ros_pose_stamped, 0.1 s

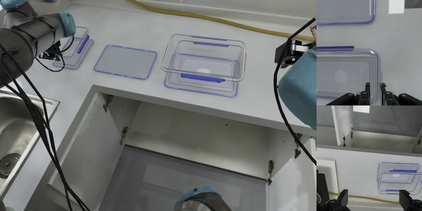R 374 -280 418, 50 -1 -87, 2 100 0, 87. L 668 536 71, 16 -2 -99, -98 10 -16, 19. Camera -14 -72 813, 54 15 -83, 17 -98 -7
right_pose: {position: {x: 0.3737, y: -0.2805, z: 0.4185}, orientation: {x: 0.012, y: 0.966, z: -0.002, w: 0.258}}
right_gripper: {position: 0.0875}
left_pose: {position: {x: 0.6678, y: 0.5357, z: 0.0710}, orientation: {x: -0.668, y: 0.740, z: -0.059, w: 0.053}}
left_gripper: {position: 0.0190}

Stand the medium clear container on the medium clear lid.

right_gripper: {position: 0.0876}
left_pose: {position: {x: 0.6660, y: 0.5356, z: 0.0832}, orientation: {x: -0.668, y: 0.740, z: -0.059, w: 0.053}}
left_gripper: {position: 0.0191}
